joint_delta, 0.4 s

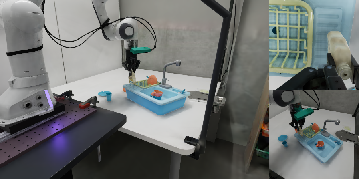R joints -10 28 0 -120 -3 148 -76, 573 -106 189, 0 -3 -100, -94 35 -1, 22. Camera -314 -653 454, 81 48 -34, 51 -86 0

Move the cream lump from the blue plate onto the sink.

R486527504522516502490479
